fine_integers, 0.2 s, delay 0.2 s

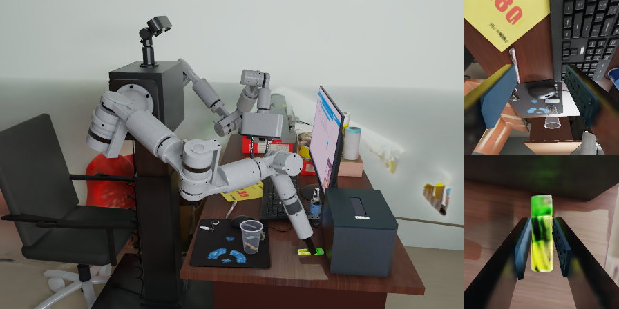R 576 -344 48, 40 7 -91, 17 -99 0, 20. L 394 77 173, -5 -36 -93, 99 -14 0, 48. Camera 446 -1434 743, -10 93 -34, 99 10 0
57624,-34402,4849,-30264,-2579,-6469,2045,39417,7695,17300,21700,18796,-4124,4792

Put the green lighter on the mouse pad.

52857,-25948,8207,-30953,3496,-6640,1014,39423,7696,17300,21699,18796,-4121,4852
